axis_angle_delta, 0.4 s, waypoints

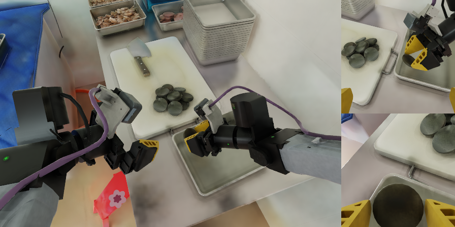R 315 31 87, 35 75 -57, 80 -55 -23, 49. L 254 158 218, 57 -67 -48, -75 -66 2, 93. Camera 27 81 593, 58 3 -81, 3 -100 -1

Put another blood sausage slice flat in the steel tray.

right position: -0.2 0.5 -5.6; rotation: -0.51 0.84 0.18 5.7; gripper: 4.3
left position: 0.0 0.0 0.0; rotation: -0.33 0.94 0.12 0.2
